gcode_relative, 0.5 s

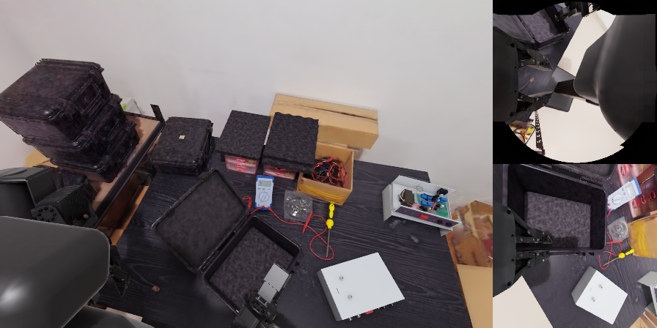R 173 -287 93, 35 -17 -92, -43 -90 1, 19. L 88 87 250, -52 -32 -79, -45 89 -7, 59. Camera 89 -242 861, 58 13 -81, 21 -98 0

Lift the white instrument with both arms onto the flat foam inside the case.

T1 G91 G1 X5.8 Y-1.2 Z48.9 A0.6 B-0.2 C0.4 S36.7
T2 G91 G1 X0.0 Y0.0 Z0.0 A0.0 B0.0 C0.0 S58.3
